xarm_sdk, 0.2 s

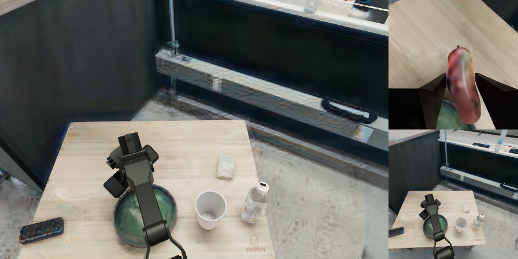R 555 211 97, 48 32 -82, 70 -70 14, 41. Camera 99 37 841, 65 -6 -76, -7 -100 3
arm.set_servo_cartesian([555.1, 210.9, 96.6, 170.3, -34.1, 50.7])
arm.set_gripper_position(403)

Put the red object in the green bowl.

arm.set_servo_cartesian([495.4, 187.5, 99.5, 171.6, -27.4, 58.0])
arm.set_gripper_position(0)
